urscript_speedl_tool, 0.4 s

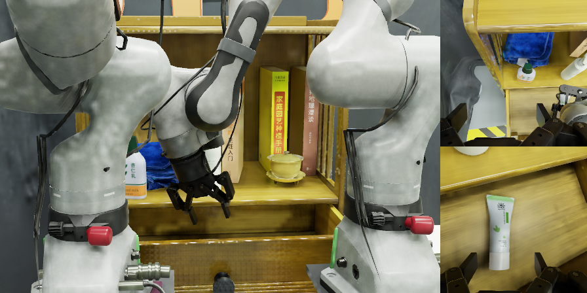R -19 421 1168, 32 93 17, 93 -28 -26, 75. L -275 25 1143, -4 87 48, 100 2 4, 88. Camera 416, 0 22 98, 100 0 0

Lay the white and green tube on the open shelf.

speedl(in_tool([0.009, -0.014, 0.033, 0.02, -0.01, 0.02]), a=5) # right
rq_move(39) # right
speedl(in_tool([0.000, 0.000, 0.000, 0.00, 0.00, 0.00]), a=5) # left
rq_move(0) # left
